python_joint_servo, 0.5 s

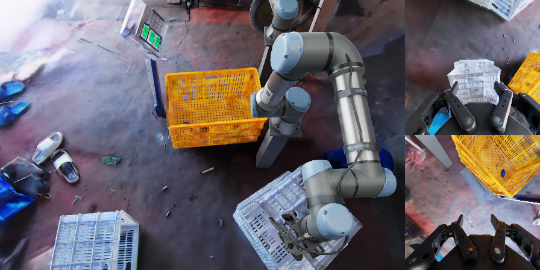R joints -79 -99 -108 -63 93 -133, 530 -331 717, -1 5 -100, 60 80 4, 72. L joints 5 -102 -89 -79 90 59, 78 892 820, 0 1 -100, 59 -81 -1, 88. Camera 381 1008 1749, 3 -45 -89, -100 -7 0
right.servo_j([-1.383, -1.729, -1.885, -1.102, 1.626, -2.321])
right.gripper.move(0.072)
left.servo_j([0.094, -1.778, -1.554, -1.373, 1.570, 1.024])
left.gripper.move(0.088)

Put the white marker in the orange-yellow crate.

right.gripper.move(0.071)
left.servo_j([-0.191, -2.175, -1.632, -0.903, 1.571, 0.776])
